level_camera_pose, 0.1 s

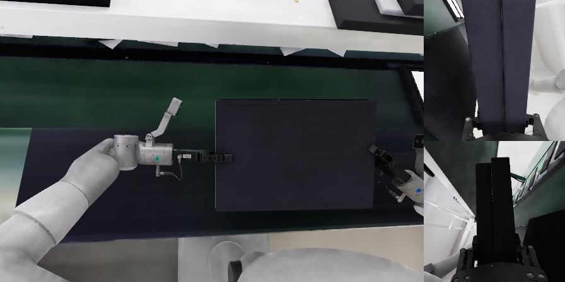R 483 541 187, -82 -19 53, 4 92 39, 51. L 93 569 162, 100 -3 -3, -4 -92 -39, 51. Camera 753, 10 94 34, 99 -11 0
R621635297418481553504592539051 L523642291600497497496408461051

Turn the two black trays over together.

R616627295413476543502586550009 L518632289600499498498414449010
